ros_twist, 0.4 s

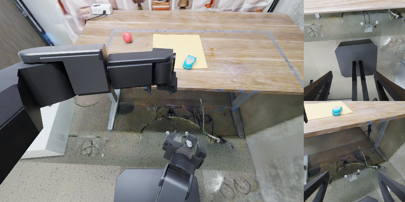R 352 -94 63, 81 -37 -44, -42 -91 0, 82. L 527 -4 98, -2 0 -100, -11 -99 0, 72. Base. Camera 222 23 545, 51 1 -86, 0 -100 -1

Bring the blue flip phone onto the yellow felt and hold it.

right_twist: {linear: {x: 0.000, y: 0.000, z: 0.000}, angular: {x: 0.00, y: 0.00, z: 0.00}}
right_gripper: {position: 0.083}
left_twist: {linear: {x: 0.000, y: 0.000, z: 0.000}, angular: {x: 0.00, y: 0.00, z: 0.00}}
left_gripper: {position: 0.072}
cmd_vel: {linear: {x: 0.050, y: -0.005}, angular: {z: 0.000}}
